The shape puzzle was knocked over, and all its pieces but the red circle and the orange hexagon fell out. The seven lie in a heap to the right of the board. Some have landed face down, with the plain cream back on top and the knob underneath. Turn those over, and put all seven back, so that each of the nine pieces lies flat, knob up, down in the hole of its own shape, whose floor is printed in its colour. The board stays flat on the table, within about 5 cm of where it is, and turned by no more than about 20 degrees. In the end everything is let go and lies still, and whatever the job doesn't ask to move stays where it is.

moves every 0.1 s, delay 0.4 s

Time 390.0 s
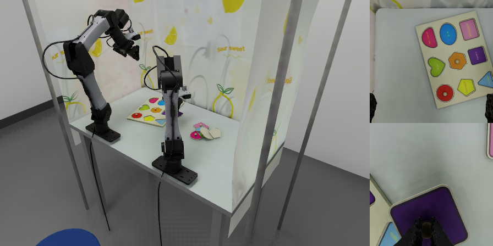C533 R489680555520596520555506416010 L432618588531587539578500438094

R475502524495492504491
R475502523495492504491
R477502520495492504491
R478503518495492503491
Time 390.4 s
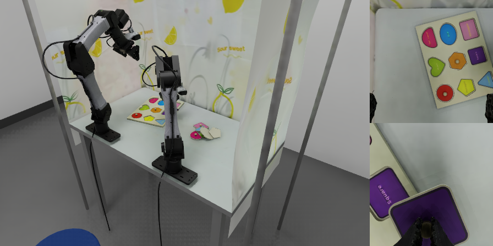C533 R483681566516597520559507420010 L432618588531587539578500438094

R480506514495493503491
R481510512495494503491
R484509505495495502491
R487512502496497501491
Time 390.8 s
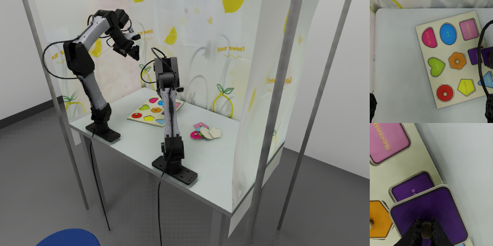C533 R478681575511597520564508423010 L432618588531587539578500438094

R488512500497497501491
R489511501497498501491
R490513501498498501491
R490514502
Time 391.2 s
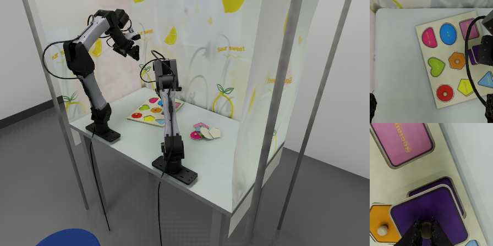C533 R476683580508598519566508426010 L432618588531587539578500438094

R491513503
R491513501
R492516501
R492518500498498500491
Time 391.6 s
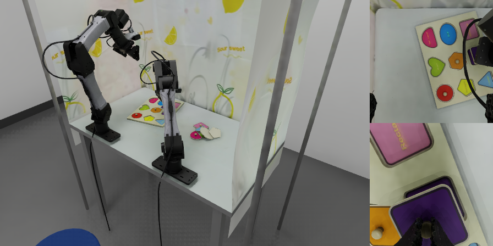C533 R475685580508598517567507426010 L432618588531587539578500438094

R492517500498498500491
R493515499
R492513499
R492512499
